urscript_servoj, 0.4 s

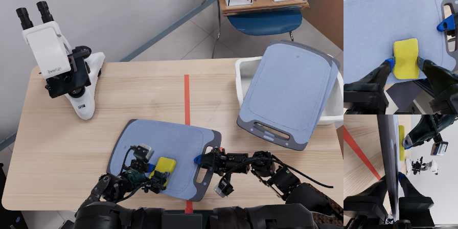R joints 8 44 -44 85 -65 -8 43, 213 -30 139, 16 90 -41, 16 39 91, 7. L joints 21 -42 18 114 -50 -6 40, 190 84 122, 36 -56 -74, -47 -80 37, 51. Camera -3 1 994, 40 5 -91, -1 -100 -6
servoj([0.1385, 0.7751, -0.7763, 1.4781, -1.1323, -0.1446, 0.7425]) # right
rq_move(236) # right
servoj([0.3711, -0.7355, 0.3177, 1.9819, -0.8688, -0.0978, 0.7019]) # left
rq_move(115) # left

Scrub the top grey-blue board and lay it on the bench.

rq_move(255) # right
servoj([0.3730, -0.7232, 0.3504, 2.0076, -0.8687, -0.0972, 0.7201]) # left
rq_move(228) # left
